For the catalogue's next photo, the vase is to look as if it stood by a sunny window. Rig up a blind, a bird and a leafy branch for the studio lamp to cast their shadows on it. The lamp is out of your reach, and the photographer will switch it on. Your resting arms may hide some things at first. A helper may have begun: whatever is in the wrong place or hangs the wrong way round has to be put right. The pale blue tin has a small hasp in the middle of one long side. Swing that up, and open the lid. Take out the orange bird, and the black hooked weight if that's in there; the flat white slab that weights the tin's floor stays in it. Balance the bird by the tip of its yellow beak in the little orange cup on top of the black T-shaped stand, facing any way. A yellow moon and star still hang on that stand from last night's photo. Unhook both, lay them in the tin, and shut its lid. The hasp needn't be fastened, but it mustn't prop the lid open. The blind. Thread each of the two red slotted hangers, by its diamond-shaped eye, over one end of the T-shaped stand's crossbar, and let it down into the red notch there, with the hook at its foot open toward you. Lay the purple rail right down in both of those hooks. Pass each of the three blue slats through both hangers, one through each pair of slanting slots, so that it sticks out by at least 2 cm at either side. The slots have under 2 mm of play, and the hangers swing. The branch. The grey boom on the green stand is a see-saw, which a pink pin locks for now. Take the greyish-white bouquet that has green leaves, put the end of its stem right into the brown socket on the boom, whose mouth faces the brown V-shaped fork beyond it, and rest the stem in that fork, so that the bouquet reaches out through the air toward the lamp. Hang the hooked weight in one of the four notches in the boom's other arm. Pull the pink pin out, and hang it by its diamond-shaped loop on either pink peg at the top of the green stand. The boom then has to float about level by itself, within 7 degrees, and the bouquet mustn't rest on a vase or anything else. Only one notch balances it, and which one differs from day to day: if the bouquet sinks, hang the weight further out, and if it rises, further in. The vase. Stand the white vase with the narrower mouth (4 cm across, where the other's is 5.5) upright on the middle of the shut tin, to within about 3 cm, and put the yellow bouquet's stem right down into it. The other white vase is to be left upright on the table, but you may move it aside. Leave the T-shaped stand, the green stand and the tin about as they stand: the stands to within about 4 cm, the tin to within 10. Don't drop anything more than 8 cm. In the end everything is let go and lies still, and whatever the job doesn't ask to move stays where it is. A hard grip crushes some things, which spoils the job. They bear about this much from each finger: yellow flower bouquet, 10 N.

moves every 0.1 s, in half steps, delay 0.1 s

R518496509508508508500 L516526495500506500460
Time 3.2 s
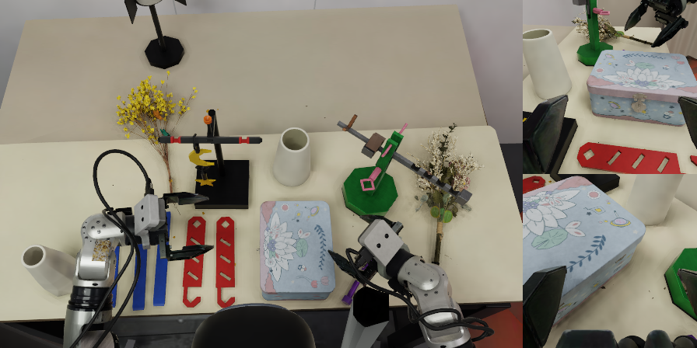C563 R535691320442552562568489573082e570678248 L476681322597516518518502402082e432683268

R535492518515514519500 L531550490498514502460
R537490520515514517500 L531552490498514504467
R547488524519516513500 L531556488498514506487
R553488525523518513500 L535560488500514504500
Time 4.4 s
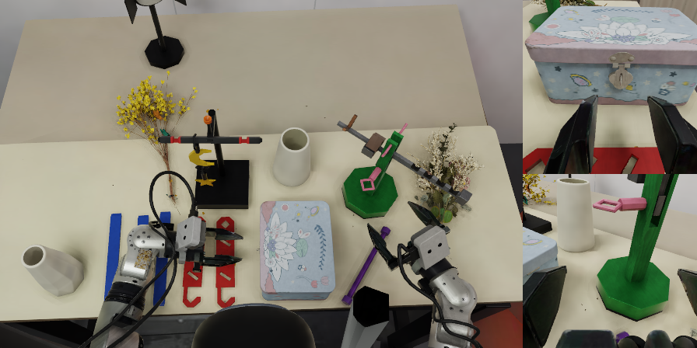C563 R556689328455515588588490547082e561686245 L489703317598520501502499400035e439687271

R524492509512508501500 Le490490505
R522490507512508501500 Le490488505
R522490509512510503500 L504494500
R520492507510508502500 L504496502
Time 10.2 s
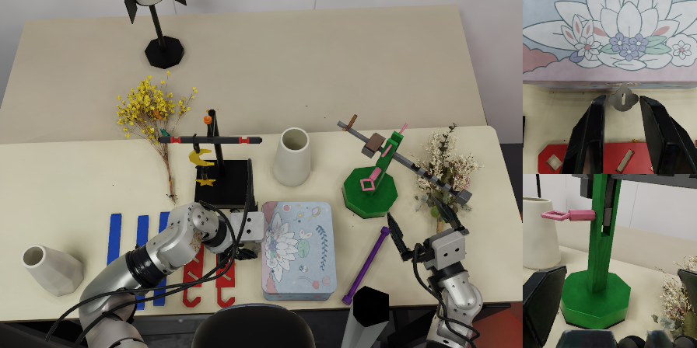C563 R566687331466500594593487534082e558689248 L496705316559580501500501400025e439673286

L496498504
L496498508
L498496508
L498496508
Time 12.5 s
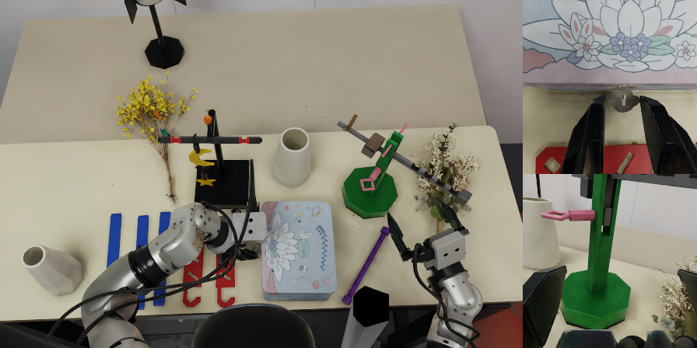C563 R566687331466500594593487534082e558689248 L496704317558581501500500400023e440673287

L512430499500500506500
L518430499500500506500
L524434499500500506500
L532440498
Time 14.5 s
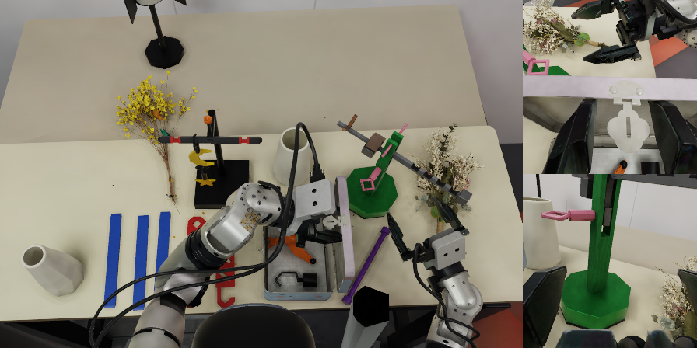C563 R566687331466500594593487534082e558689248 L533674317587549501502498400036e466672295

L520492499504502490500
L520492497502502492500
L520490497502502492500
L512490499502502494500
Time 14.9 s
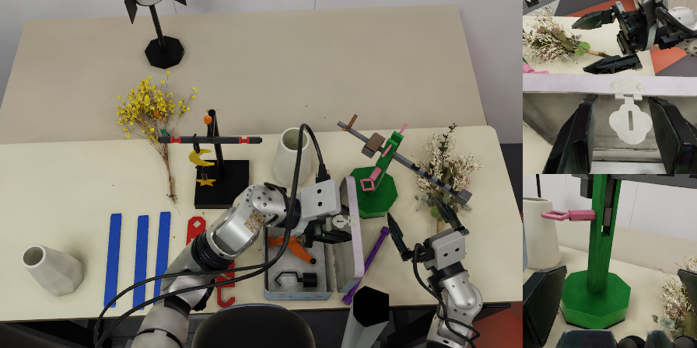C563 R566687331466500594593487534082e558689248 L536674317590545501502499400036e468674294

L506492498
L502492498
L502494498
L502494498
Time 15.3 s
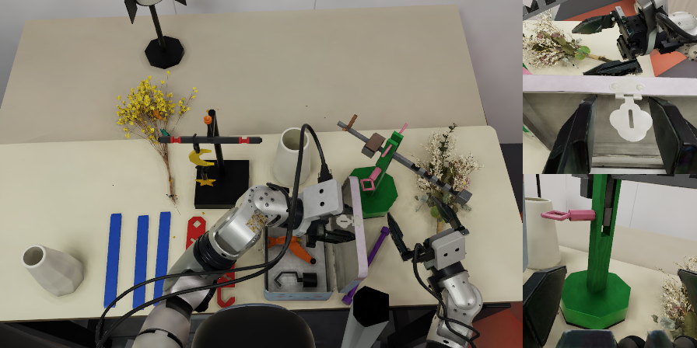C563 R566687331466500594593487534082e558689248 L537673317590543501502499400036e469674293

L502492498
L502494498
L502494498
L502496498
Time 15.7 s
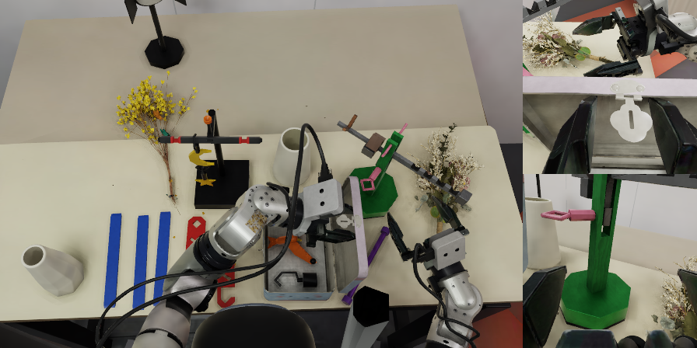C563 R566687331466500594593487534082e558689248 L537673317590543501502499400036e469674294

L502496498
hold
hold
hold
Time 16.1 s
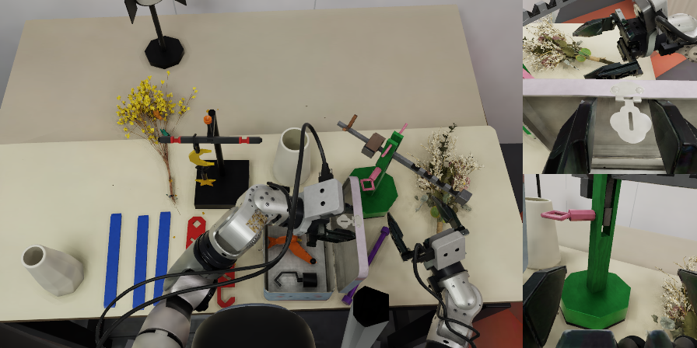C563 R566687331466500594593487534082e558689248 L537673317590543501502500400036e468674294

hold
R480476495504488504500 L478490499
R460452492510474508500 L456480498
R464454492509476510500 L460480496
R462450490509474510500 L462498496498504510500
R457440488511468511500 L458514498497504520500
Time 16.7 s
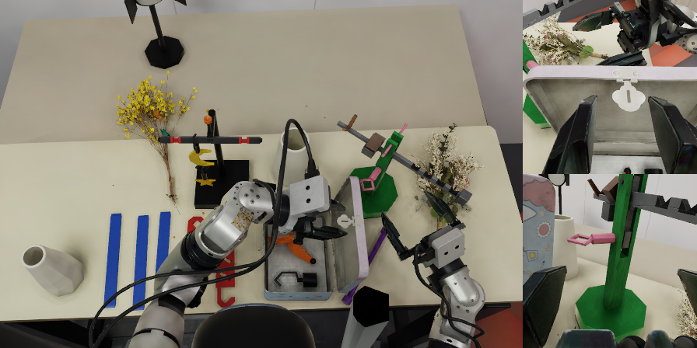C563 R560681330455495589589488544082e559688249 L532670317590543502501500400036e465673295

R464448490510474508500 L464518498497504520500
R464448490509472510460 L474532497495504526494
R459442488512466509460 L474546501496504532494
R468454490510474506460 L478540505497500526495
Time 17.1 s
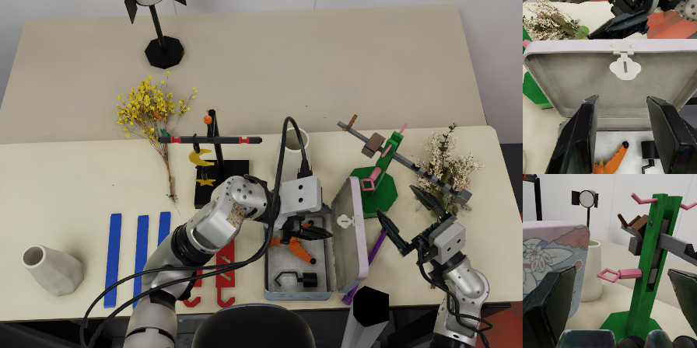C563 R553672329440488579580489559058e562687251 L526673317584554499499500400032e461669296

R467458488510472504472 L476544507497500528500
R461452486510466501485 L474548509498500534500
R453446484512460495500 L463556514498498542500
R451454482512460491500 L461558514500498544500
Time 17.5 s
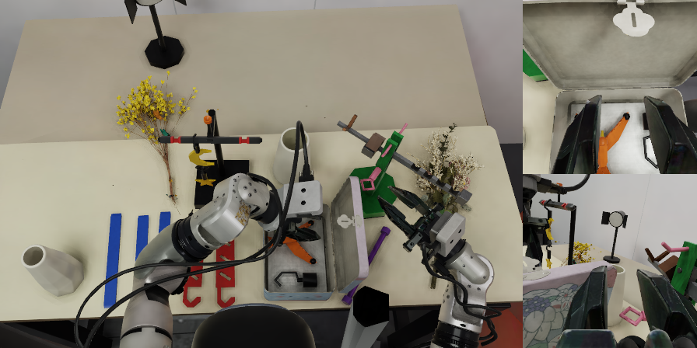C563 R547664327426484565567484572021e564684255 L522680318573569497497499400029e459665298

R453464482513462485500 L459558516500498544500
R455472484511464481500 L459558516500498544500
R474486491507478486500 L469540514501496528500
R490494496500490496500 L471534513501496526500
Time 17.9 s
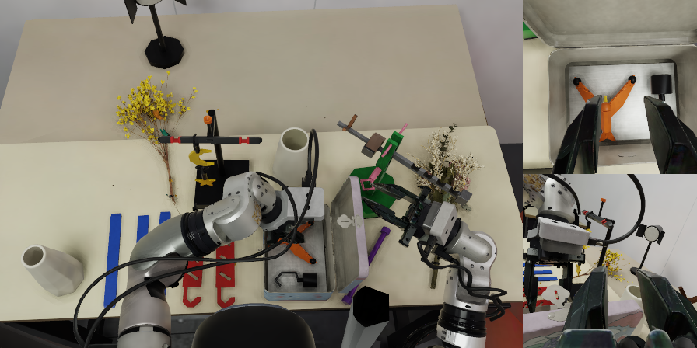C563 R538657324412488546547471583021e567681261 L516689319553584497496498400029e460661299

L471530513503496524500
L471530515503496526500
L477520511501496518500
L481516511501496516500
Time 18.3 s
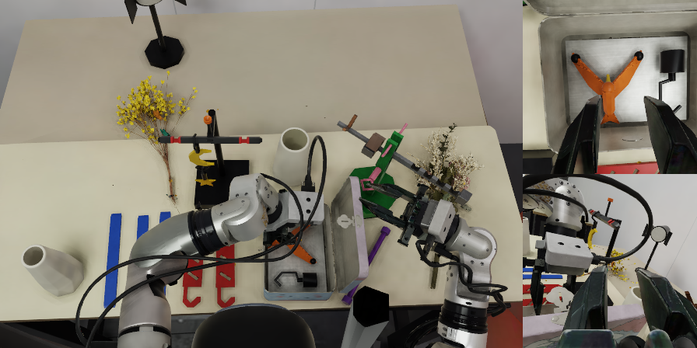C563 R538657324411490544545470584021e568680262 L512694320541591497496499400029e460659299

L481516511501498514500
L481516511503498514500
L483514511503498514500
L483514511503496514500
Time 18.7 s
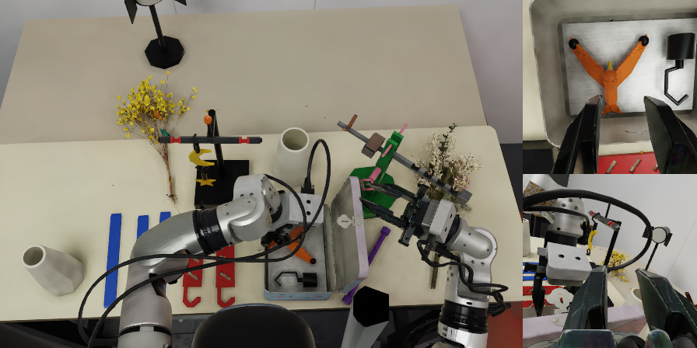C563 R538657324411489543545471585021e568680262 L510697321534594498496499400029e461658300

L483514511503496514500
L485510511501496510500
L490504509502496506500
L492502510
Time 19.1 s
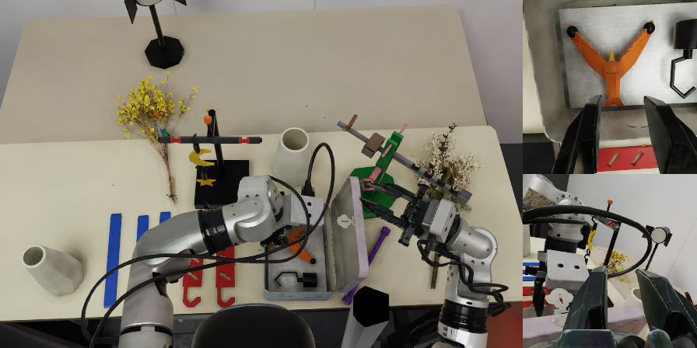C563 R538656324411489543545471585021e568680262 L509699321527596498496499400029e462657300

L494500508
L496498508
L496498508
L496500508
L496500504
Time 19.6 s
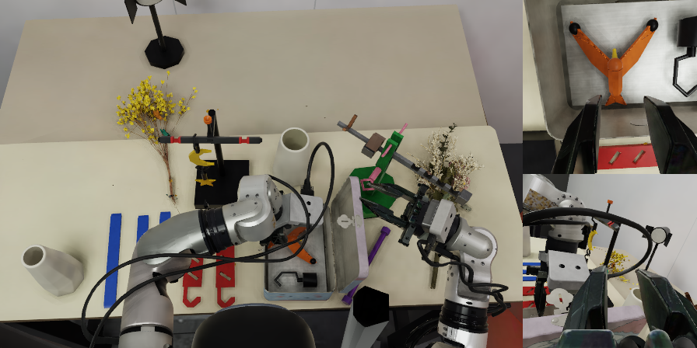C563 R538656324411489543545471585021e568680262 L508699322527596499496500400029e462657300

hold
hold
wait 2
L500518500500500506500
L500534502501498510500
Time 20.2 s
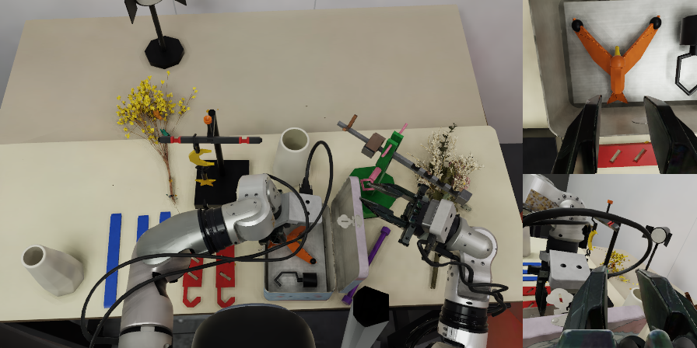C563 R538656324411489543545471585021e568680262 L508699322526597499497500400029e463657300

L498538502501498512500
L496534504501498510500
L496530502499498510500
L496528502500498508500
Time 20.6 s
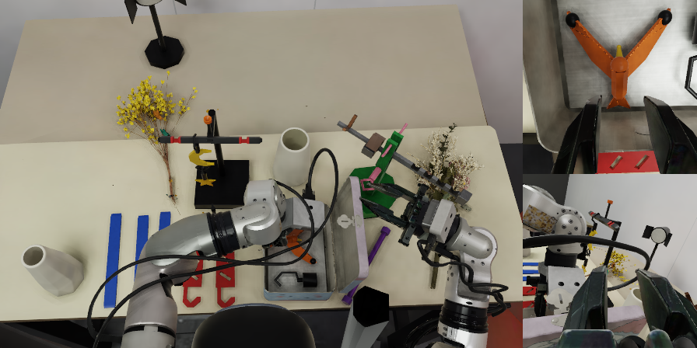C563 R538656324411489543545471585021e568680262 L508704322520598500498501400029e465659300

L496524502500498506500
L496520500500500506500
L500520500
L500520500
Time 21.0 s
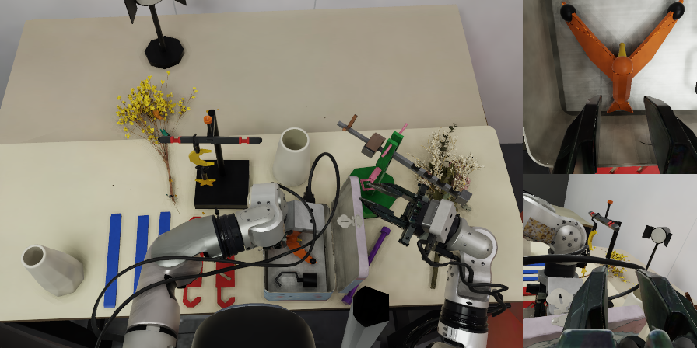C563 R538656324411489543545471585021e568680262 L507708323517599500498500400029e467660299

L498520500
L498514500
L500508498
L500504498
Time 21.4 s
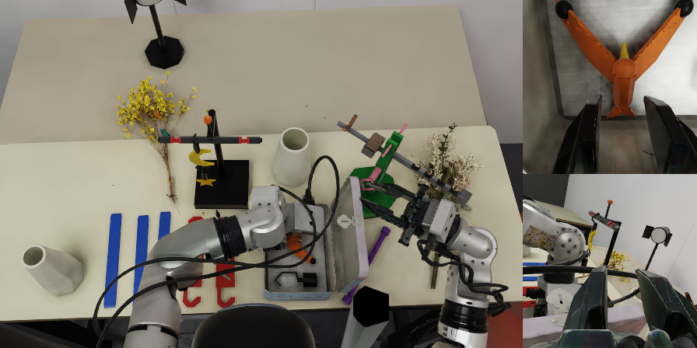C563 R538656324411489543545471585021e568680262 L507710323516599500498500400029e467661299

L500504498
L500504498500500500494
L500504498500500500494
L500504498500500500488
L500502500500500500488
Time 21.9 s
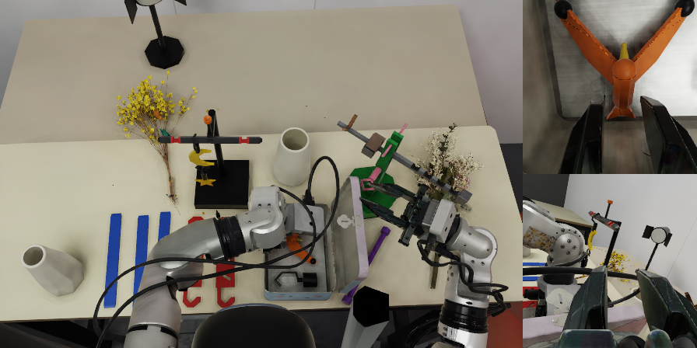C563 R538656324411489543545471585021e568680262 L507710323516599500498501400022e467662299

L500502500500500500490
L500500500500500500492
L500500500500500500495
L500500500500500500495
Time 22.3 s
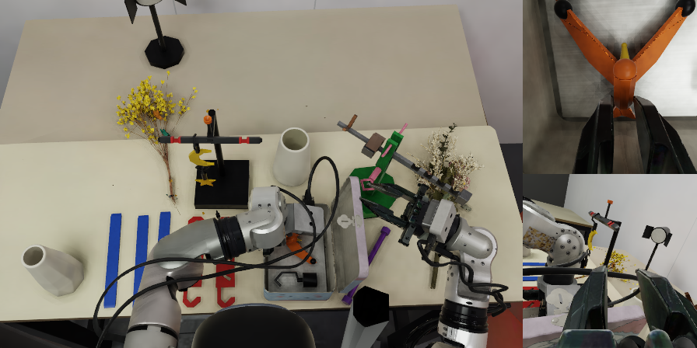C563 R538656324411489543545471585021e568680262 L507710323516599500499501400013e467662299

L500500500500500500504
hold
hold
hold
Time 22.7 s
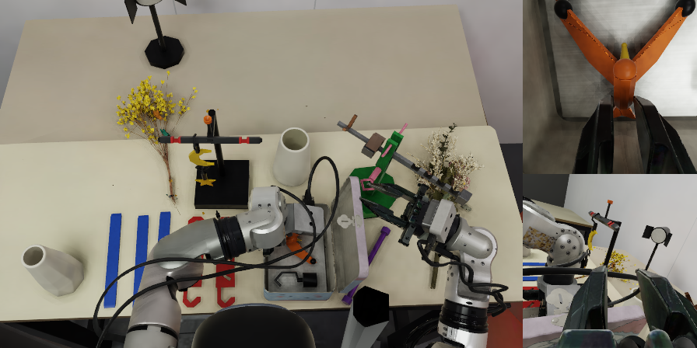C563 R538656324411489543545471585021e568680262 L507710323516599500499501400013e466661299

R486502497507492488500 L502472500500502492500
R474504495513482477500 L502444498501502484500
R466508492518478467500 L506418500501502478500
R466514492516478465500 L508410498499504476500
R466514490516478463500 L497428524513506487500
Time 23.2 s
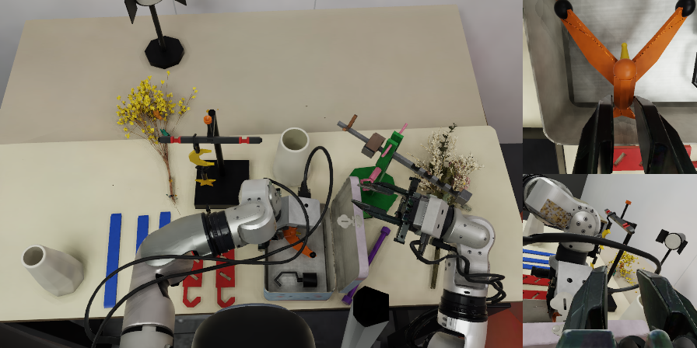C563 R533656323405497533531459586021e568678266 L506702324523597502498503400013e463658300

R466514492518478465500e515468523 L484448547528508497500
R468512492518478465500e515464523 L475470565536512502500
R470512493518476467500 L468482576542512502500
R470508493519476471500 L475492563534520492500
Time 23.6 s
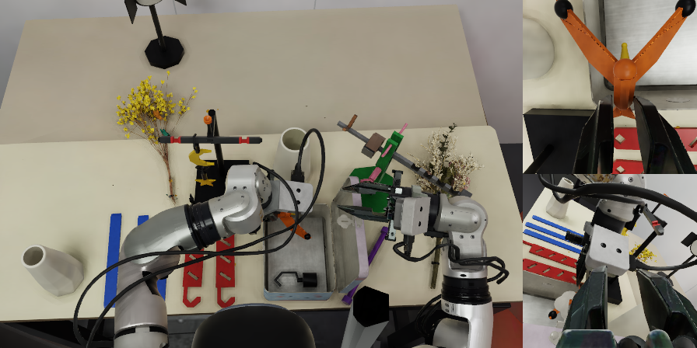C563 R527657321403516520508445583021e570672271 L503694332526595515493518402013e458654300

R472512495522478467500 L479498551529524481500
R472512495522478467500e505464524 L490492534525530475500
R474512497524478467500e507458524 L499482524527532473500
R472512497523476471500 L503478512529534475500
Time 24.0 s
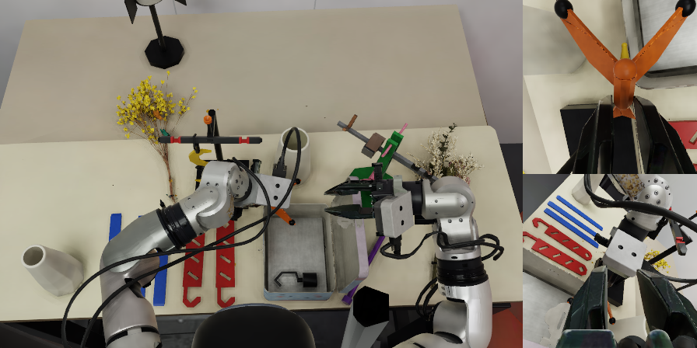C563 R522658320406533509484435574021e570668276 L498695340537589526483534408013e450658297

R468508494523474477500 L504476504529534477500
R470512496525474475500 L504474498531534480500
R472514497525474475500e489474529 L502474494531534480500
R470514498525474477500e489470527 L501472490533532480500
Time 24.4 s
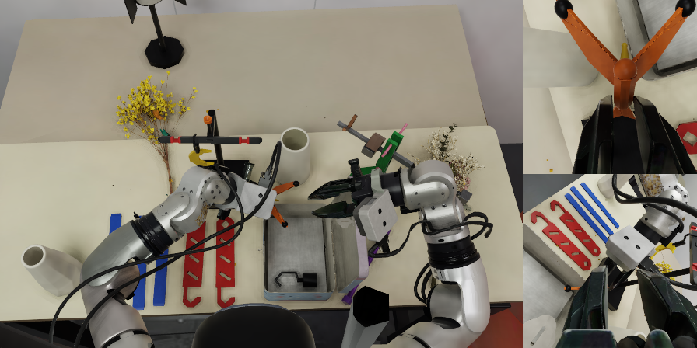C563 R516658319411546499462428558021e568663282 L497694340553579530471550419013e442662293

R470516496525472479500 L499470486535530480500
R464514494523470483500 L497466482537530480500
R466516496525468481500 L497462478537530482500
R466514496525468481500 L497458472537530484500
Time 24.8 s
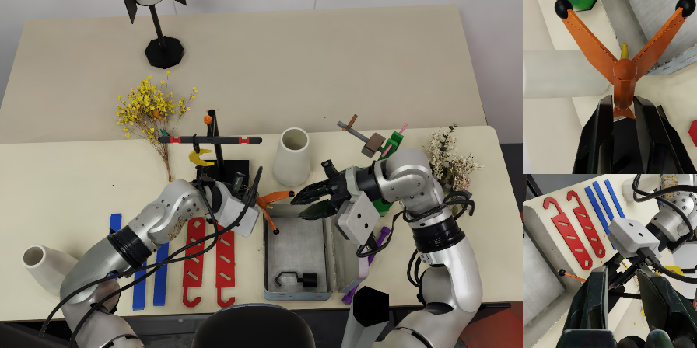C563 R510660317419557492444426538021e565659288 L495692337566567534464568436013e435664288

R468516496523468483500 L498456466537530486500
R466516494521466483500 L500454462536530492500
R466514492521466483500 L502454458536532498500
R467512488519464483500 L504456458536532504500
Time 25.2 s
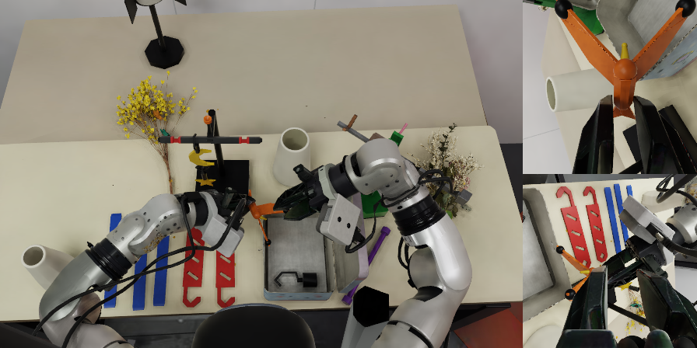C563 R504662316428568485430430514021e560654293 L494687331575557534458581458013e429663282

R467512486517464483500 L502460456536530506500
R478508493511476489500 L502462456534530510500
R490506498502490496500 L502464456531528512500
L502464456531528512500
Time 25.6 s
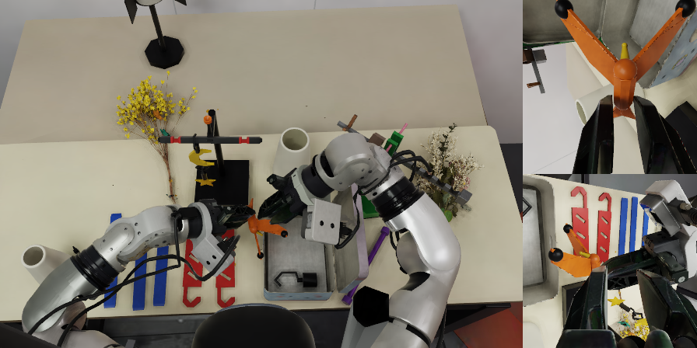C563 R499664314439576480423436494021e555647297 L494681323578555531448584484013e426660279

R496494500e502476498 L502464456533528512500
R496494500e502472498 L502466460532528510500
R498496500 L502470464526524509500
L500476470520518507500
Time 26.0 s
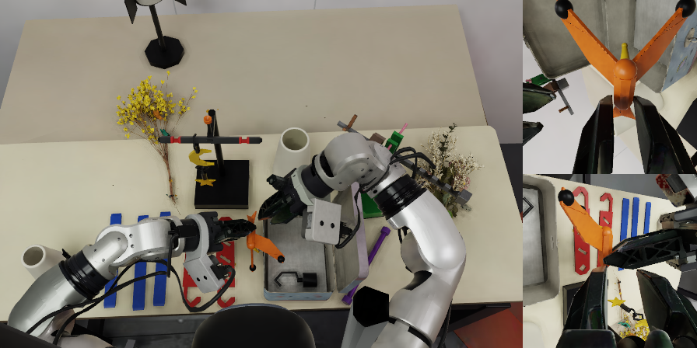C563 R499664314439576479423436493021e555645297 L494677315578556528440580509013e423657276

R498496502 L499482482514512503500
R500496502 L499484486512510503500
Re500472496 L499486488510508502500
Re500468496 L499486486510508504500
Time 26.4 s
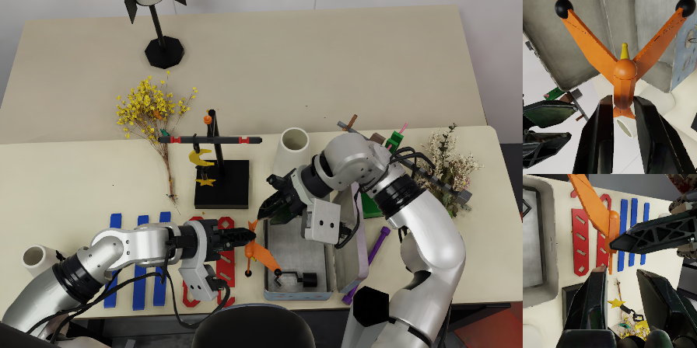C563 R499664314438575479424436494021e555644297 L494675311578556526439576521013e423655275

L499486486510508502500
R500506500 L499486486512508503500
L499486488510508502500
L498490492506504502500
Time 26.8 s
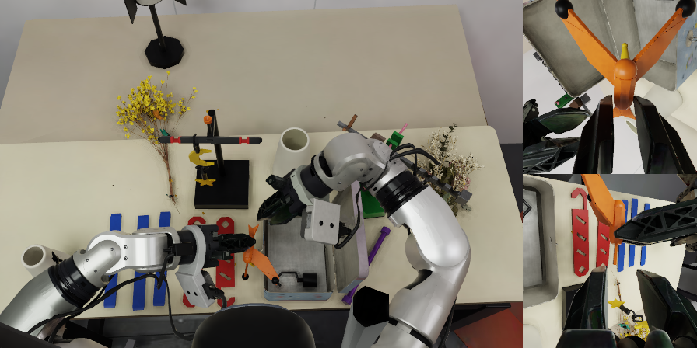C563 R499664314438576479423436494021e555641297 L494673309578557525438573529013e422653274

Re500484498 L498492498
Re500484498 L498494502
L498494502
L498494502
